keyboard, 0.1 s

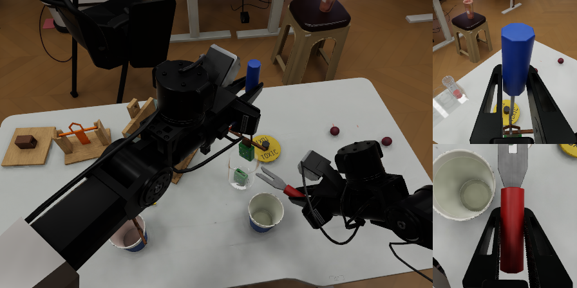R 171 574 245, -51 76 41, 63 1 78, 20. L 60 352 349, 64 14 76, 77 -2 -64, 20. Camera 688, 0 84 55, 100 0 0

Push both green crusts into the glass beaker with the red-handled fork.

R> x20 L> d3 f1 x20
